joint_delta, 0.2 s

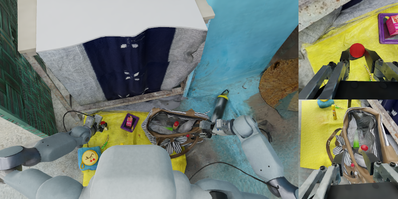R joints -76 25 26 100 15 -2 -63, 358 -272 298, 17 63 -76, 98 -13 11, 38. L joints 19 -34 64 -87 -77 12 -15, 469 253 105, 50 -21 -84, -39 -92 0, 28. Camera -2 -21 1483, 42 -1 -91, -1 -100 1

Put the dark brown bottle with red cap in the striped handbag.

R500500500500500500500499 L493514496477496513494482
